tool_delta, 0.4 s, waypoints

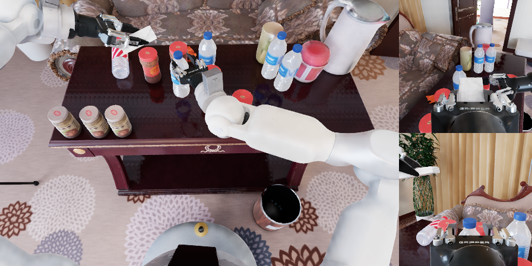R -61 565 599, -44 18 88, 89 0 45, 54. L -160 461 572, 77 51 38, 44 0 -90, 50. Camera 764, 0 87 50, 100 0 0

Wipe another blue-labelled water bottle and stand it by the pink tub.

R499499522500500500501 L500500500500500500457
